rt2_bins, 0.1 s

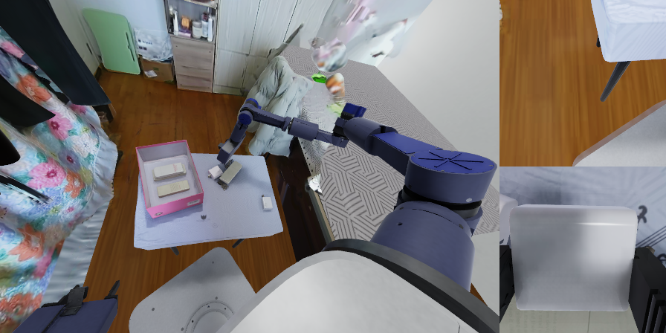R 568 -398 66, 12 6 -99, 42 -91 -1, 39. L 346 160 117, 54 -34 -77, -53 -85 1, 82. Base. Head -40 62. Camera 205 -47 746, 31 -51 -80, -59 -76 25

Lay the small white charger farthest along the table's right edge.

0 128 128 128 128 128 128 166 128 128 128 128 128 128 0 128 128 128 128 128
